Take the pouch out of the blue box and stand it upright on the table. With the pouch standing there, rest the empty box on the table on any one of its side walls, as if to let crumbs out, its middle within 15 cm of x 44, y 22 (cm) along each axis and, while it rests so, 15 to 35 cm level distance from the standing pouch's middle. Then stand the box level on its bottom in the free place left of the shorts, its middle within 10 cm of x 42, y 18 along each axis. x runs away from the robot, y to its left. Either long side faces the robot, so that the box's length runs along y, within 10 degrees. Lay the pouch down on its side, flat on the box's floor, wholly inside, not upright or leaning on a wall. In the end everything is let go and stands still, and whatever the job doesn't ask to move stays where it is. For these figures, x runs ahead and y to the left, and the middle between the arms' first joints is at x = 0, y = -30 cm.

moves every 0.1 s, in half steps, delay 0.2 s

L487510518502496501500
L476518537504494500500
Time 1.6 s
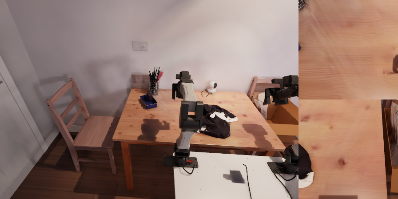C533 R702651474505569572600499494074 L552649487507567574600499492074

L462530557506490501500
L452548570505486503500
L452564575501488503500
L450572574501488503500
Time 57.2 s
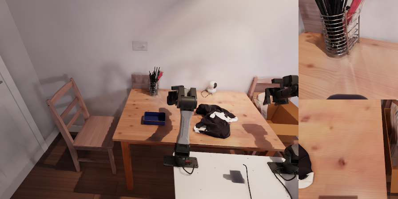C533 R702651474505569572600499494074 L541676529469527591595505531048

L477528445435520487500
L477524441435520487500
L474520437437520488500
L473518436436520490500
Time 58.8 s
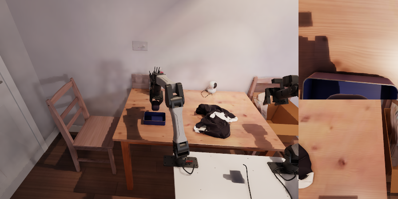C533 R702651474505569572600499494074 L510676504494596528600506500048

L508600473457506493500
L507568481470504497500
L503556488478504499500
L503550495485502499500
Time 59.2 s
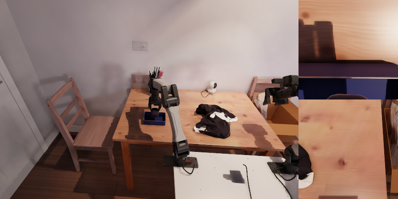C533 R702651474505569572600499494074 L509690500500600505600500495048

L504556497485502499500
L504560495485502499500
L506558496485502499500
L507548499489502499500
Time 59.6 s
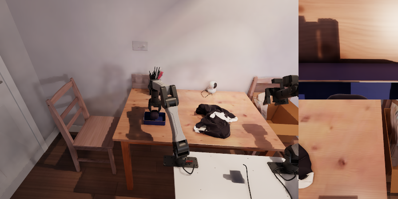C533 R702651474505569572600499494074 L509693499500600500600500495048

L506548501491502500500
L508550502492502498500
L508554502492502498500
L508560502492502498500
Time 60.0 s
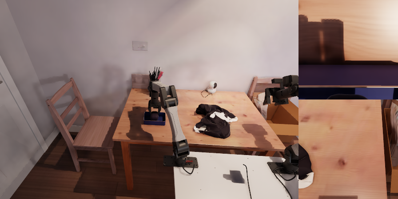C533 R702651474505569572600499494074 L508695498500600498600500495048

L508558502492502498500
L508556502492502498500
L509552500492502498500
L509548500494502499500
L509548500494502499500
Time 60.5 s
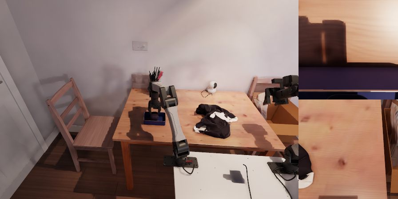C533 R702651474505569572600499494074 L508697499500600498600500495048

L509546500494502499500
L508538502494502499500
L505526503
L502512501
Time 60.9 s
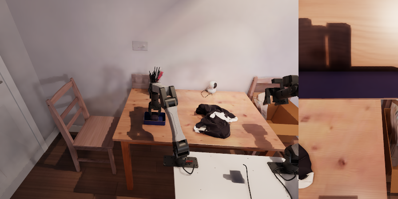C533 R702651474505569572600499494074 L509700498500600496600500494048

L502510501
L502508501
L502508501
L502508501
L502506501
L502506501
L502506501500500500524
L502506501500500500524
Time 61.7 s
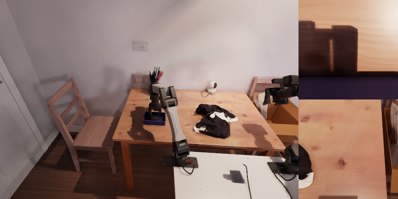C533 R702651474505569572600499494074 L509702498500600495600500494048

L500504500500500500516
L499490497
L497482501
L497482501
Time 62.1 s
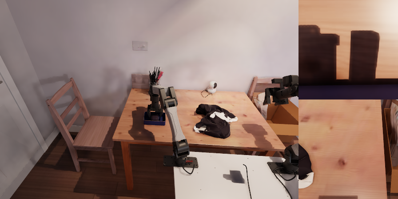C533 R702651474505569572600499494074 L510705498500600493600499493073

L497482501
L497460501507500499500
L499440502509500500500
L499402497518500500500
L498364495527500499500
L500348476539500496500
L506354454545502494500
L505382434545502493500
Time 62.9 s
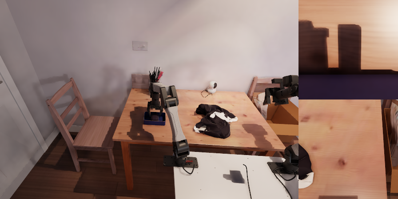C533 R702651474505569572600499494074 L510696500499600502600501493073

L494406446552500493500
L492422461554502494500
L494428471553504496500
L496438485546504497500
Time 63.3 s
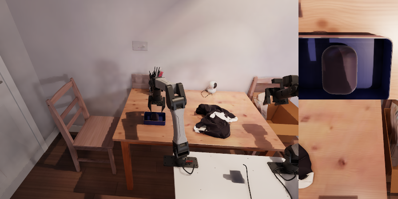C533 R702651474505569572600499494074 L511677487502598520600499495073

L496448494538504498500
L496466505525504499500
L497482507516504499500
L497488507511504501500
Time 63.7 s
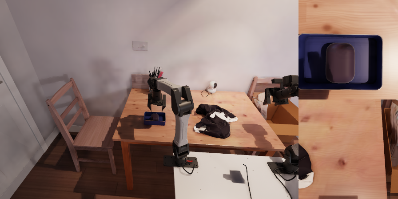C533 R702651474505569572600499494074 L511669482503592538600499495073

L496490503509504500500
L496490500507502499500
L496488500506502501500
L496488500506502501500
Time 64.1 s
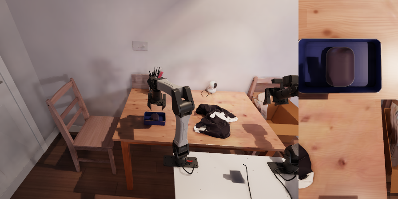C533 R702651474505569572600499494074 L511669483504591541600498494073

L498490499
L498494499
hold
hold
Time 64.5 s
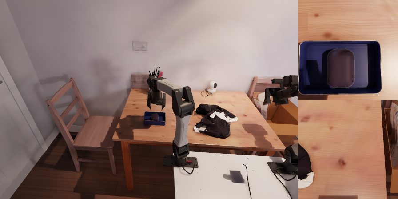C533 R702651474505569572600499494074 L511668483504590544600499493073

hold
hold
hold
hold
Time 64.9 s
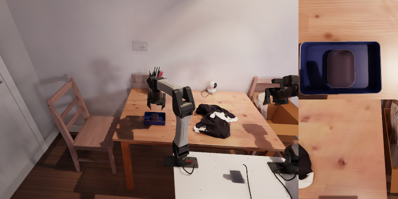C533 R702651474505569572600499494074 L511667483504590544600499493073

hold
hold
hold
hold
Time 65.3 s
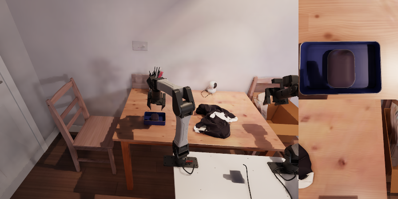C533 R702651474505569572600499494074 L511667483504590544600499493073

hold
hold
hold
hold
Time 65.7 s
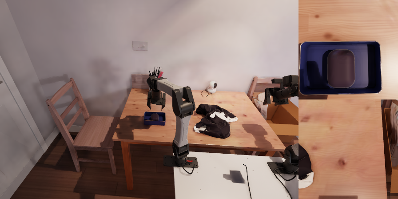C533 R702651474505569572600499494074 L511667483504590544600499493073

done
